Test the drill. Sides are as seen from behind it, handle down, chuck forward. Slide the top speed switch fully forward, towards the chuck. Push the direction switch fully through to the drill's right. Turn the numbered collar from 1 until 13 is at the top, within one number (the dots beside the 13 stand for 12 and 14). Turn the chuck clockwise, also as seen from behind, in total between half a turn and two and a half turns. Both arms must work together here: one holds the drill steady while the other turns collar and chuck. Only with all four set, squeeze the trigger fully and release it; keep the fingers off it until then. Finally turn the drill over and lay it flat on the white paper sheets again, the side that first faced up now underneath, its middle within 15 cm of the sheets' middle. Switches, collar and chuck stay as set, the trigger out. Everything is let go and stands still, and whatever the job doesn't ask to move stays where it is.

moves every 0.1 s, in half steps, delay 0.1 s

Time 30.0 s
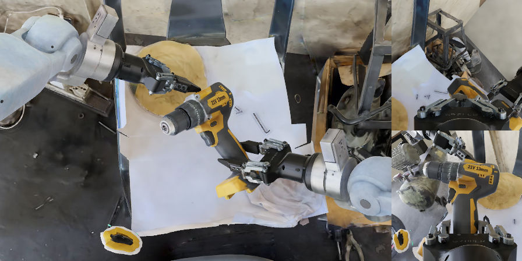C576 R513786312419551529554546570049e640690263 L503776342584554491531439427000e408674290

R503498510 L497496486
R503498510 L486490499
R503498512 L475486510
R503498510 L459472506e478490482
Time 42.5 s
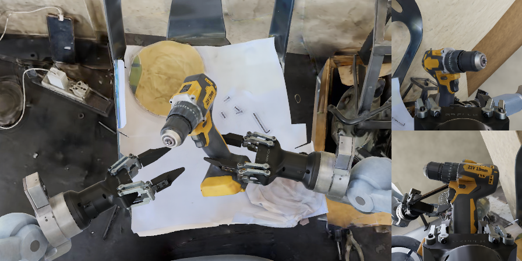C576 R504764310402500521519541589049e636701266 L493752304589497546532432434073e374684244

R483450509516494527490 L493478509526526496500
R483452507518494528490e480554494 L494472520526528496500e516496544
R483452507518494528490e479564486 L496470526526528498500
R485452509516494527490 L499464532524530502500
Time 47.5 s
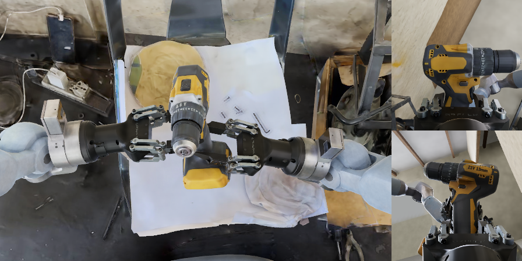C576 R498748310407464507497525597049e628718266 L503739314598486510503456410055e383684265

L500496496502500498517
L498498496500500500514
L498500498
L502506498510498501500
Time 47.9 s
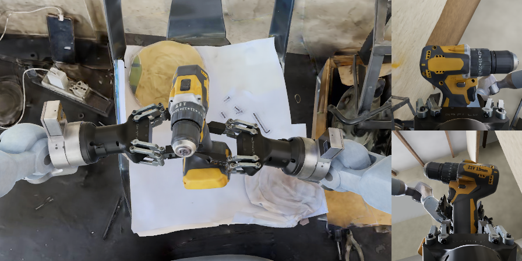C576 R498748310407464507497526597049e628718266 L503738313598485510502456410071e383684265

L504510500516498501500
L504514502516498501500
L504512504516496499500
L506512503514496499500e500522496
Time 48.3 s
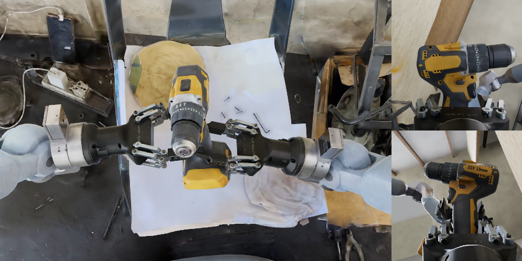C576 R498748310407464507497526597049e628718266 L504740313598484509504466406071e384685265

L506514501514498501500e499522494
L502508504512498501500
L498506504506498501460
L500502502502498500460
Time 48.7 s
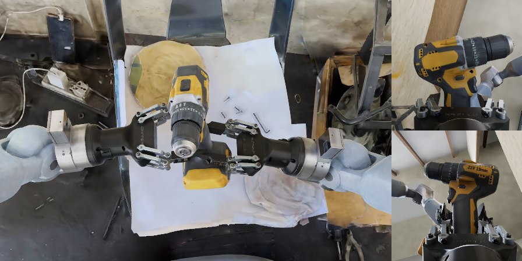C576 R498748310407464507497526597049e628718266 L505741313598484509505474404066e384688265

L500502502500498500460
L500502500500500500460
L500502500500500500460
L500502500500500500460
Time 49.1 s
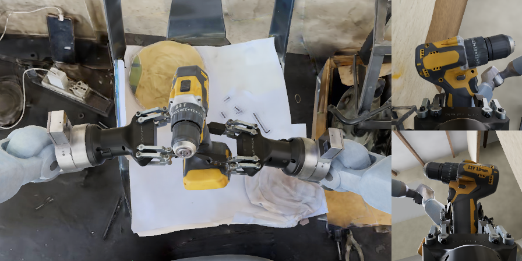C576 R498748310407464507497525597049e628718266 L505741313598484510505474404054e384688265

hold
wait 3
R502500500500500500524
R504500500500500500524
R516508497500500498521
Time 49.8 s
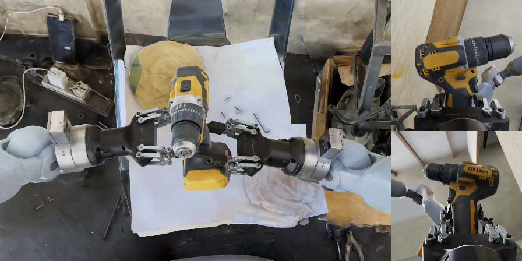C576 R498747310407464507497525597058e628719266 L505742313598484510506474404054e384688265

R529522495498500498507e512518459 L502488504
R551530494e517520443 L502488504
R567540494 L500490502e495508491
R562538498497502494500 L500494500e495510490
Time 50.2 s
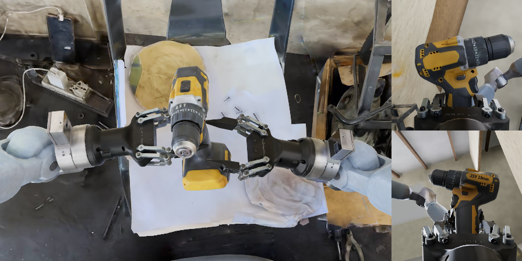C576 R504747309408462506497524597072e631720260 L505742314598484510506474404054e384688265

R561532495491504485500e533478449
R567526494486506477500e548454436
R571520494482508472500 L496506498509510509490
R565512492480508472500 L494508495521518516490
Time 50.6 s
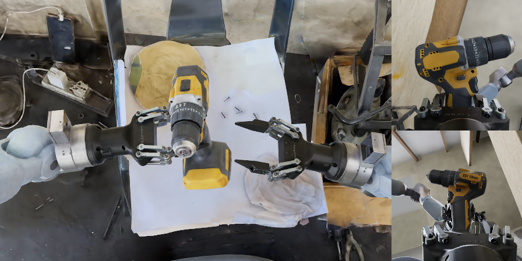C576 R517751310405473512504529596072e637713251 L505742313599485508504475403054e384689264

R565508490481508470500 L492508503526520518490
R567508488481508470500 L491512505524520520490
R567502488481508470500e529402450 L492516503522520520490
R569498492480508472500 L494516503524520518490e505492509
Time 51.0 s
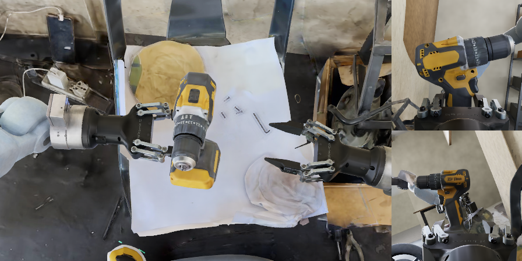C576 R531751310402494521517538591072e646693242 L504744312600498492491492401054e385685267

R571494494480508472500 L494520503524520518490e505498509
R571494496480508472500 L495516508522516518490
R545496496490504481500 L497510508513510511490
R516504495497500492500 L499510508515510511490
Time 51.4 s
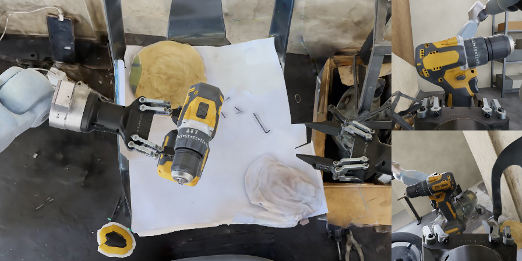C576 R544748310405514526530544585072e648675234 L503748311597513478477505403054e387683270

R505512492 L498522504521516516490e509500511
R507512495 L497524506524520518490e511500513
R507512495 L499524508525518516490
R507512495 L499528506522518518490
